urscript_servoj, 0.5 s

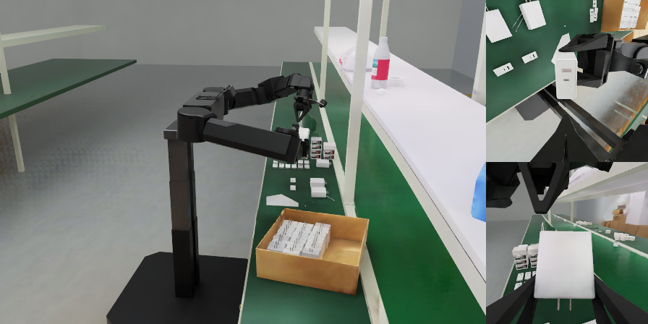R joints -86 22 114 -109 -83 -13 -29, 500 120 228, 24 97 9, 97 -24 -1, 53. L joints 85 -55 -64 109 126 45 -86, 485 184 303, -17 -58 -80, -20 -77 61, 0. Torso joints 117. Base. Camera 527 -1755 807, -14 93 -34, 99 15 0
servoj([-1.4980, 0.3802, 1.9978, -1.8985, -1.4553, -0.2287, -0.5024]) # right
rq_move(119) # right
servoj([1.4864, -0.9595, -1.1121, 1.9046, 2.2023, 0.7783, -1.5012]) # left
rq_move(255) # left
set_torso([0.117])
set_base([0.000, 0.000, 0.0000])

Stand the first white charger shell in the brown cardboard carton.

rq_move(223) # right
set_base([-0.001, -0.025, 0.0000])
